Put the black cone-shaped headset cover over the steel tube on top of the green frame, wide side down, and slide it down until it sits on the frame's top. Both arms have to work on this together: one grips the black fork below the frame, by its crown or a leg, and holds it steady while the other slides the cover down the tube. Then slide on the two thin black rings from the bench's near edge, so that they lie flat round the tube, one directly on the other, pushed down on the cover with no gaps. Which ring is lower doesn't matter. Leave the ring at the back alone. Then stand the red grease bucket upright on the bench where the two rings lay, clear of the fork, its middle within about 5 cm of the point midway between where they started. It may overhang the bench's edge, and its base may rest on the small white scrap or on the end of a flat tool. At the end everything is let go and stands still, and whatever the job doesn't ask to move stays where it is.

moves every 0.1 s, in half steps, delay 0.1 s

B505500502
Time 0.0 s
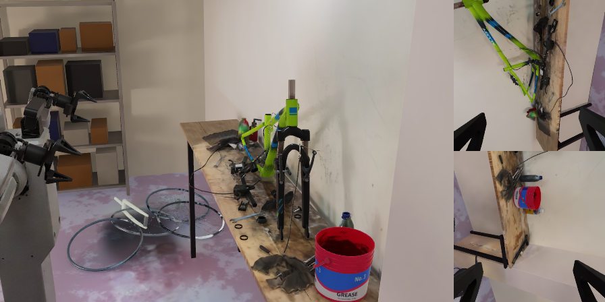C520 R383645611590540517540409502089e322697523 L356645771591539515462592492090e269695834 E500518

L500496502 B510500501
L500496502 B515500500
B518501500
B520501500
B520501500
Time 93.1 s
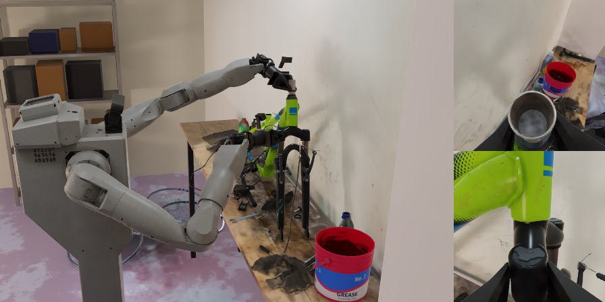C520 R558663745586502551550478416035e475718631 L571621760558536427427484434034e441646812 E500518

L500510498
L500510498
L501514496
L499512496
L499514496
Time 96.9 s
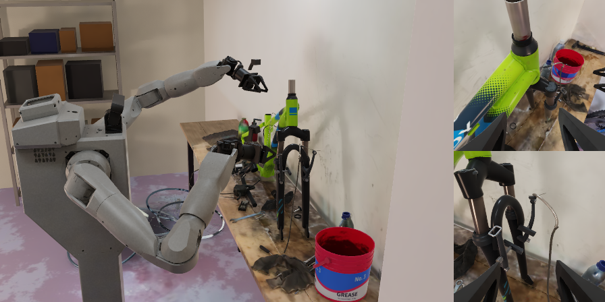C520 R545665697582524552556487418054e462707584 L539624782570538440438490422050e406649840 E500518

R501516447497496516500e473452436 L453480524499492494500
R503520434497496518500e464442425 L442478520499492494500
R509502435497502508500e468446438 L457470523497494491500
R516492430497502506500 L457470523497494491500
R515504438496496513500 L451476524499492494500
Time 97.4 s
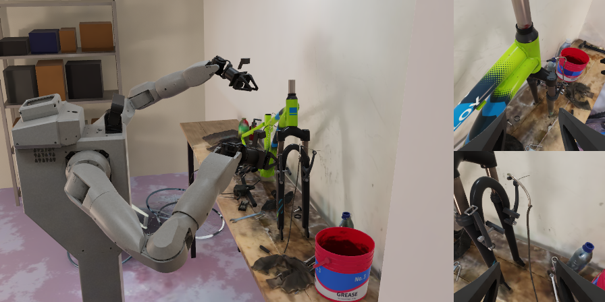C520 R545667684578533554559491420054e455698570 L531624788575538446444493417050e396652845 E500518

R514524433495494519500 L441478522499492494500
R515516448496500511500e474460463 L458474521497494493500
R519514449494500511500e478454466 L459472523497494491500
R522512443492494513500 L453478524499492492500e449506513
R530510432491494515500 L442478520499492494500e443508514
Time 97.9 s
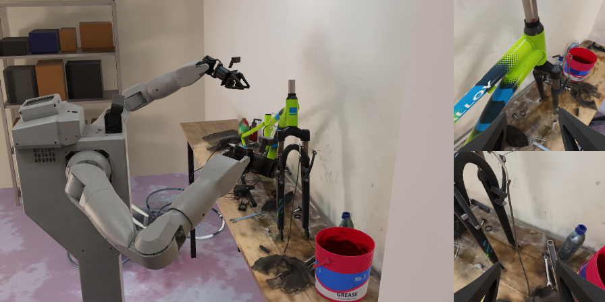C520 R548674673568547556566496425054e450690563 L520624791579537451449495414050e387655849 E500518

R525510448494498509500 L456470521497494493500
R528520456492496511500e494466489 L458466521497494491500
R530532458487488516500e501460494 L455476523499492492500
R542528446485488518500 L448480519499492494500
R539500452490496508500 L462478518497494493500
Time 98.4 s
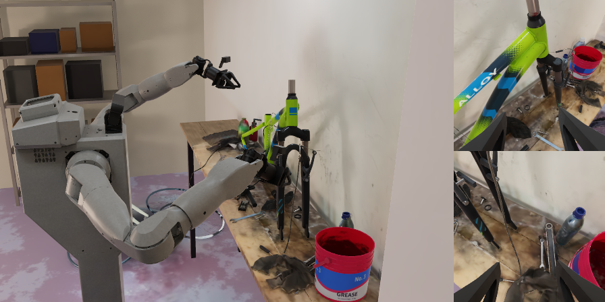C520 R555683660556561556572497430054e449684560 L510624796583537457455498411050e378658851 E500518

R539496460491496507500e510450504 L471474515497496493500
R540516470488486512500e518444511 L471478513499496494500
R554530459483486515500e527444521 L470480509499498494500
R567530453481484517500e539444535 L477480504
R568524457479482517500e547444545 L487478506
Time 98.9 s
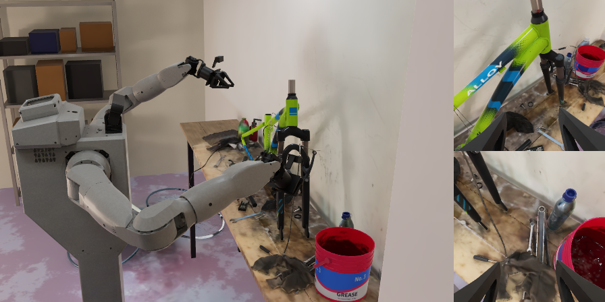C520 R563688650546572553577498436054e452675563 L505623799585535460458499409050e372660852 E500518

R567518465480482513500e550446551 L493478503
R564520472482484511500 L496478501
R558522482486486512500 L494478501
R554528483486486512500 L496484499
R544538491489490506500 L498492500
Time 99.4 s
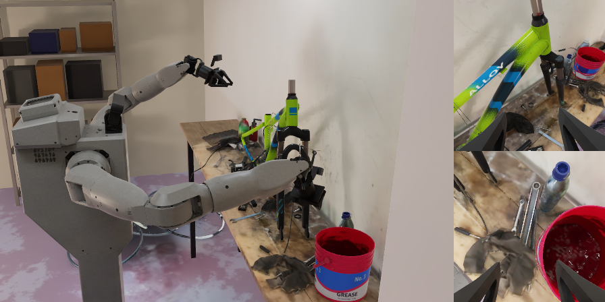C520 R578697640528584546585500448054e462667573 L504621799585534460458499409050e371660852 E500518

R532538504495496503500e528524537
R518538511497496504500e522534526
R516550503
R508542499
R503530505
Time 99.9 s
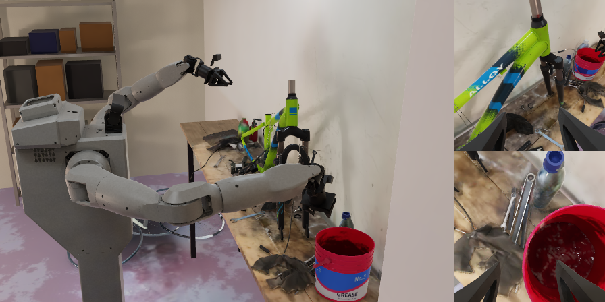C520 R583705640526586543586499449054e468669581 L504621799585534460458499409050e371660852 E500518

R505518507
R507518509
R507518509
R505520509
R505520507e507520509
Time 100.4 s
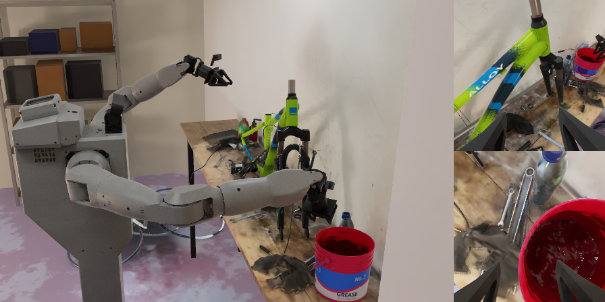C520 R585709640526587543586499449054e468671582 L504621799585534460458499409050e371660852 E500518

R505518507e507520509
R501518506
R499514508
R499508508
R499504506
